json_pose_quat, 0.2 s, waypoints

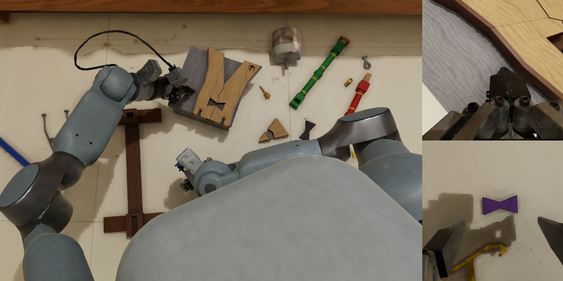R 247 -2 67, 24 9 -97, 35 -94 0, 76. L 478 -97 114, -5 -66 -75, -99 -6 12, 0. Camera 93 13 1203, 20 -9 -98, -41 -91 0
{"right": {"position": [0.247, -0.002, 0.067], "rotation": [0.023, -0.976, -0.174, -0.128], "gripper": 0.076}, "left": {"position": [0.478, -0.097, 0.114], "rotation": [0.279, 0.697, -0.624, 0.215], "gripper": 0.000}}

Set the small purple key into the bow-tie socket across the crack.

{"right": {"position": [0.253, -0.001, 0.048], "rotation": [0.023, -0.976, -0.174, -0.127], "gripper": 0.067}, "left": {"rotation": [0.280, 0.697, -0.624, 0.215]}}
